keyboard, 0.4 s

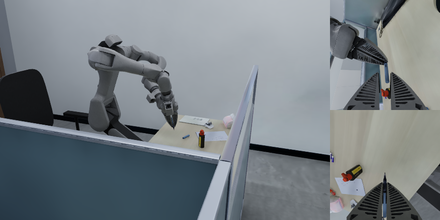R 50 696 1643, 18 94 30, -98 19 0, 8. L 41 672 1722, 43 43 -80, -39 88 27, 30. Camera 869, 0 34 94, 100 0 0

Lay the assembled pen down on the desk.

R> d15 r5 w3 k2 q17 l7 x8 L> a11 f5 s1 k13 q3 j5 x5
